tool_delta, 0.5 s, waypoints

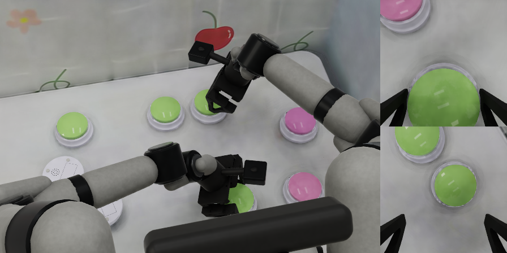R 69 1003 752, -31 94 15, 41 -1 91, 89. L 97 1051 517, 54 84 -8, -16 1 -99, 78. Camera 1109, 0 83 55, 100 0 0

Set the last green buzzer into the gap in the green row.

R414526455499477511501 L390412370524501461459
